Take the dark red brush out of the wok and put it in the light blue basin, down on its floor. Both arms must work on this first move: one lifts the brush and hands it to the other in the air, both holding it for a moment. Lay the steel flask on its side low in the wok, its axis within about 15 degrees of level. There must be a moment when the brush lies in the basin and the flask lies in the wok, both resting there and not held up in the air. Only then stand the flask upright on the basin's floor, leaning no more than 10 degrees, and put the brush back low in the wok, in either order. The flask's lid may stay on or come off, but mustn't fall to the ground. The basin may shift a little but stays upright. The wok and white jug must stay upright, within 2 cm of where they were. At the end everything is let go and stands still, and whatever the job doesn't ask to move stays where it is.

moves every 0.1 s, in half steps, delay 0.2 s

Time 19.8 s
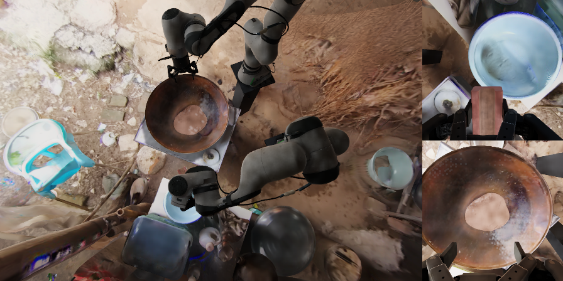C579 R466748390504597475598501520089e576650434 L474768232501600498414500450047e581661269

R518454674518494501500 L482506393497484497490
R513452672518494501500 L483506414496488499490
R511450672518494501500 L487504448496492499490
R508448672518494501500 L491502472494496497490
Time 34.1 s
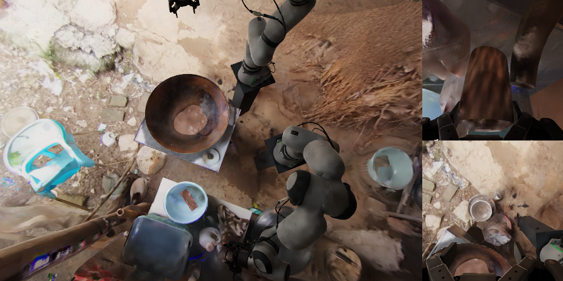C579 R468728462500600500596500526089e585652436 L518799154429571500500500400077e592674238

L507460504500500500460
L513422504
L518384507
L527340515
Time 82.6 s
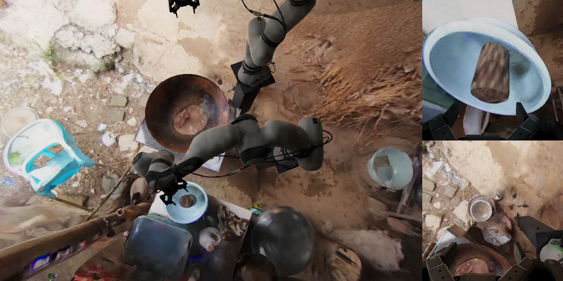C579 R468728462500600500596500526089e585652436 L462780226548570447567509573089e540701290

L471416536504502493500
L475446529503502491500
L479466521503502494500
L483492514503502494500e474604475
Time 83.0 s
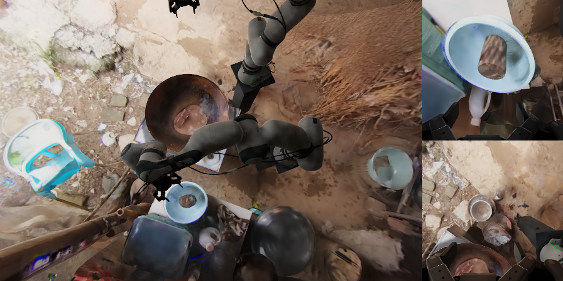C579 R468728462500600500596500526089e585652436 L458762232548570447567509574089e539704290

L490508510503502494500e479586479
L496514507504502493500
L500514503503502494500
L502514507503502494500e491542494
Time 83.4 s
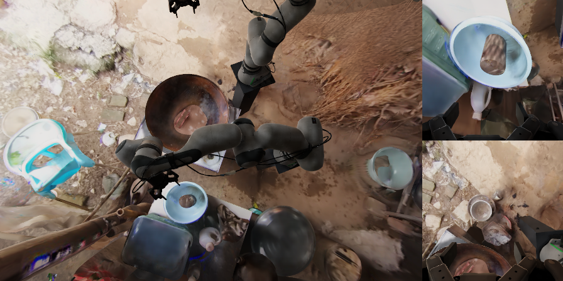C579 R468728462500600500596500526089e585652436 L455760232549570447567509574089e537711288

L502512510504502493500
L499506510501504496500
L492496511e497512503
L490490513e500500506
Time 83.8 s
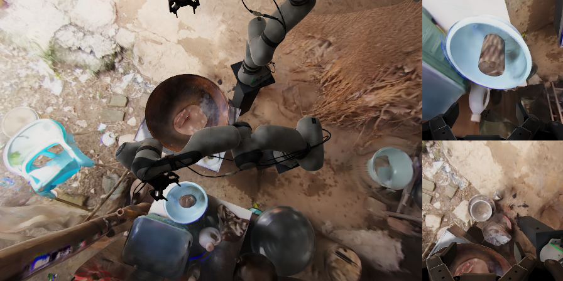C579 R468728462500600500596500526089e585652436 L457763232551569449567505574089e536716287

L490484510
L496486504
L501492496
L504498493
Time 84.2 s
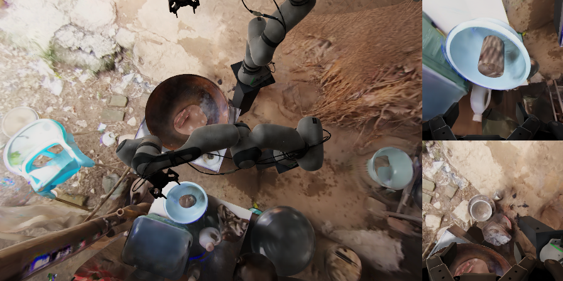C579 R468728462500600500596500526089e585652436 L455762234549568446569507572089e535718287

L506500494
L504502496
L504502499
hold
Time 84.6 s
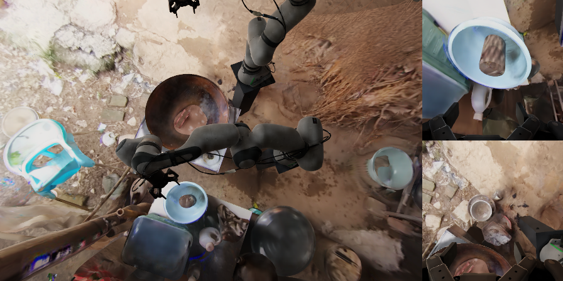C579 R468728462500600500596500526089e585652436 L455761233550568447568507573089e535718287

hold
L494500503e501494499
L494502506e500498497
L494502503
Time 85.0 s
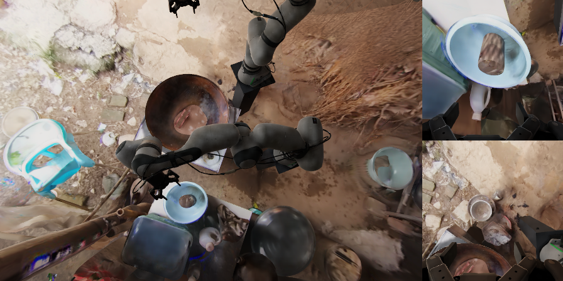C579 R468728462500600500596500526089e585652436 L456761233550569448568505573089e536716287

L499500496
L501500490
L501498490
L501498493
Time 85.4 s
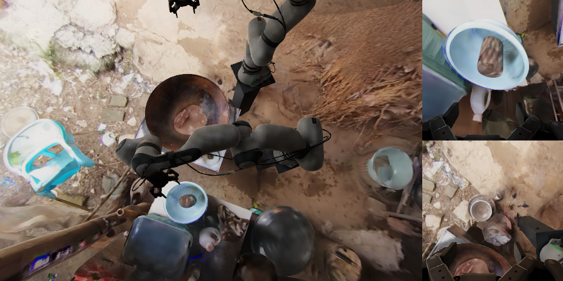C579 R468728462500600500596500526089e585652436 L455762234550569448569506573089e536716287

L500498497
hold
hold
hold
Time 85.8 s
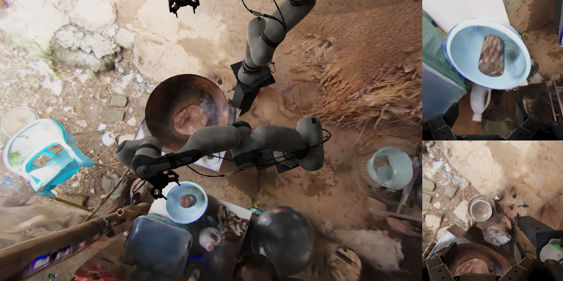C579 R468728462500600500596500526089e585652436 L456762233550569448568506573089e536716287

hold
hold
hold
L503502500
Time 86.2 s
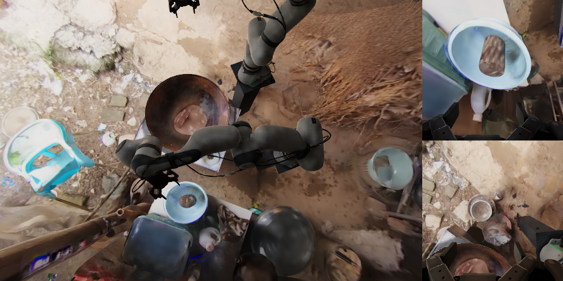C579 R468728462500600500596500526089e585652436 L455761233549569447568507573089e536716287

L503502500
hold
hold
L500504497
hold
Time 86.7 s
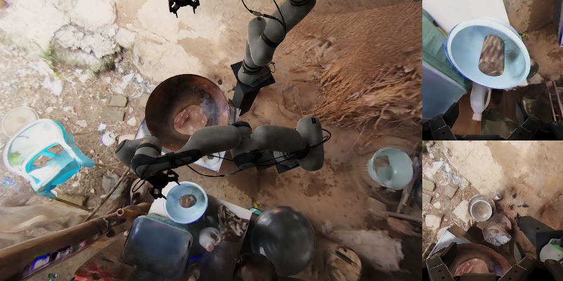C579 R468728462500600500596500526089e585652436 L456761234550569448568507573089e536716287

hold
hold
hold
hold
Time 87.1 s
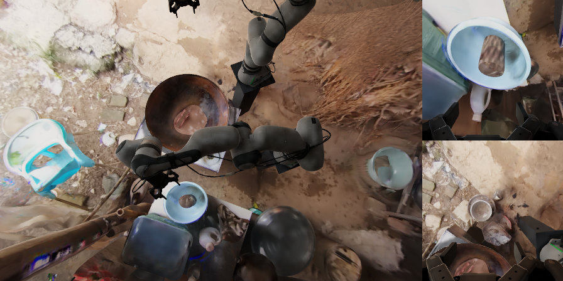C579 R468728462500600500596500526089e585652436 L455762233550569448568507573089e536717287

hold
hold
hold
hold
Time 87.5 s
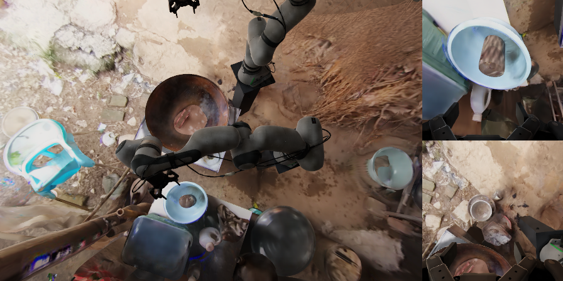C579 R468728462500600500596500526089e585652436 L455761233550569448568507573089e536717287

hold
hold
hold
hold
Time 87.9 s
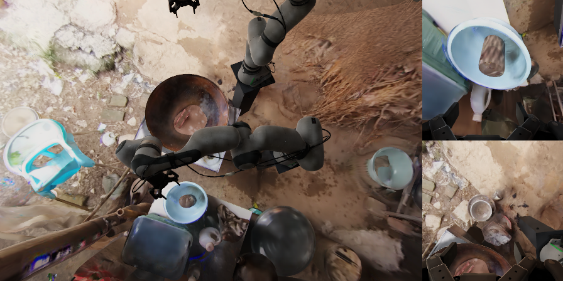C579 R468728462500600500596500526089e585652436 L455761233550569448568507573089e536717287

hold
hold
hold
hold
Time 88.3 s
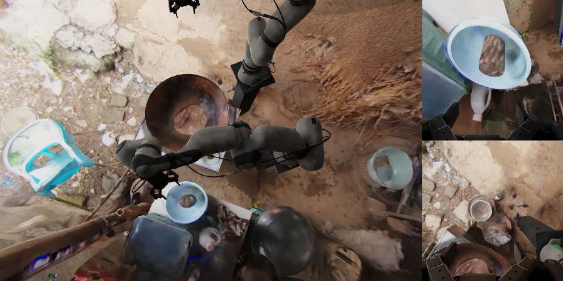C579 R468728462500600500596500526089e585652436 L455761233550569447568506573089e536717287

done
